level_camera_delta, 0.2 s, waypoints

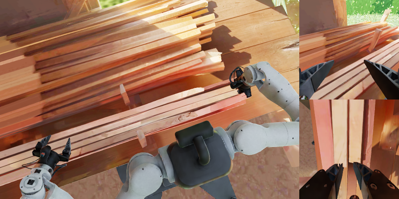R 464 1395 425, -6 100 -2, -32 0 95, 22. L -392 1205 135, 14 58 80, 98 1 -18, 80. Camera 1514, 0 97 25, 100 0 0

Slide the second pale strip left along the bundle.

R483501492499498501501
